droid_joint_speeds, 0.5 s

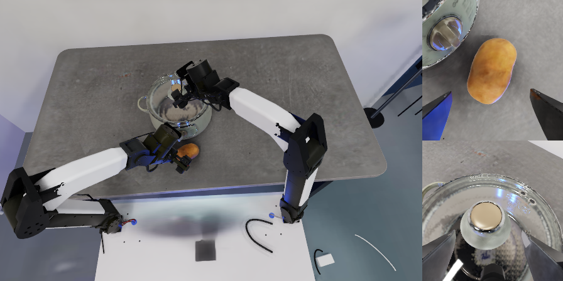R joints 42 102 90 -25 1 0, 395 41 209, 58 50 -64, 65 -76 0, 66. L joints -51 73 46 -32 -7 -6, 212 76 89, 39 -31 -87, -67 -74 -4, 77. Camera -148 -31 867, 46 -1 -89, -5 -100 -1

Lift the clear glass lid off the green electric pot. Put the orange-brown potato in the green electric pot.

[0.01, 0.22, 0.10, 0.12, 0.01, 0.01, 0.27, 0.10, 0.27, -0.25, 0.67, 0.14, 0.46, 0.14]
